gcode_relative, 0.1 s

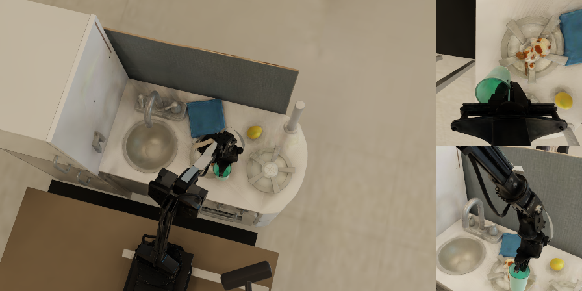R 291 -72 114, -10 -1 -100, 99 14 -10, 6. Camera 30 -155 1368, 23 8 -97, 27 -96 -2

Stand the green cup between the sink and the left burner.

G91 G1 X-1.3 Y9.7 Z0.2 A-0.1 B-0.1 C-3.6 S0.0
